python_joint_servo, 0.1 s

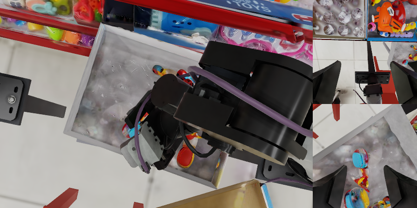R joints 77 133 24 58 -32 -55, 3 6 106, -40 64 -65, 66 70 28, 66. L joints 12 86 109 -87 5 9, 276 360 538, 45 1 -89, 3 -100 1, 87. Camera -5 5 948, 7 -2 -100, 22 -98 4
right.servo_j([1.348, 2.319, 0.419, 1.017, -0.564, -0.959])
right.gripper.move(0.066)
left.servo_j([0.204, 1.507, 1.907, -1.516, 0.084, 0.161])
left.gripper.move(0.087)

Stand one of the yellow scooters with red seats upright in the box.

right.servo_j([1.370, 2.354, 0.380, 1.095, -0.549, -1.113])
right.gripper.move(0.067)
